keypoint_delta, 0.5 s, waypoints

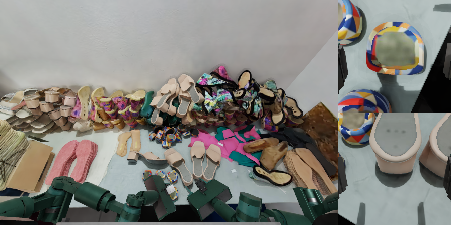R 122 736 156, -31 79 54, 87 1 49, 70. L 6 765 128, 37 90 21, 46 2 -89, 70. Base. Camera 836, 0 77 64, 100 0 0

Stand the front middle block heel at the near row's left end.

R500500500504500502496500498 L517416648521486549467511489 B500500500
